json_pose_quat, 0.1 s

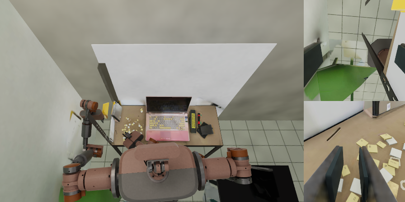R 360 217 33, 62 60 -51, 69 -72 0, 16. L 446 416 130, 0 -1 -100, -1 -100 1, 78. Camera -90 24 1351, 49 -3 -87, -8 -100 -1
{"right": {"position": [0.360, 0.217, 0.033], "rotation": [0.187, -0.806, -0.321, -0.461], "gripper": 0.016}, "left": {"position": [0.446, 0.416, 0.130], "rotation": [0.004, 1.000, -0.007, -0.002], "gripper": 0.078}}

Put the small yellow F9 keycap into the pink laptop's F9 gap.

{"right": {"position": [0.357, 0.218, 0.030], "rotation": [0.184, -0.806, -0.322, -0.462]}, "left": {"position": [0.447, 0.414, 0.131]}}
